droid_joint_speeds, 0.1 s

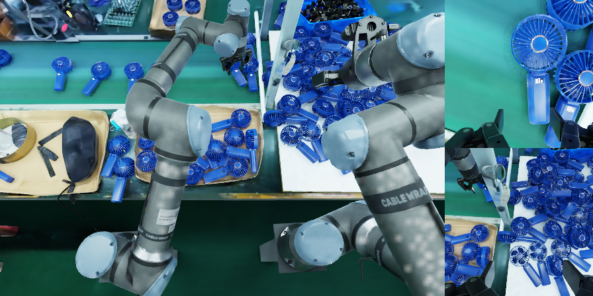R joints -71 -54 -112 -77 82 16, 378 -354 418, 47 2 -88, 2 -100 -1, 87. L joints -112 -147 -41 -81 91 -42, 741 -130 83, 3 1 -100, 34 -94 0, 64. Camera -40 -49 948, 42 -1 -91, -5 -100 -2

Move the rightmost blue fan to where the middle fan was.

[0.00, 0.00, 0.00, 0.00, 0.00, 0.00, 0.00, 0.00, 0.01, -0.02, 0.01, 0.00, 0.00, 0.28]
